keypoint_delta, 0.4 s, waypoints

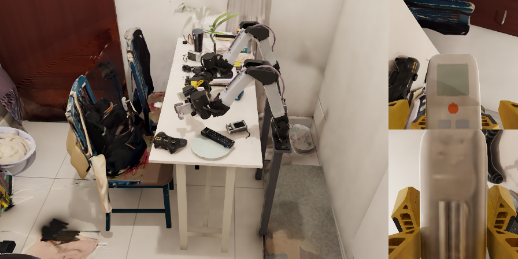R 0 1034 1501, -46 14 -88, 29 96 0, 54. L -36 1044 1474, -44 15 89, -28 -96 2, 82. Camera 1203, 0 65 76, 100 1 0

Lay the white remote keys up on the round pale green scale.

R500500500507523500494478500 L490504521493499497499506498
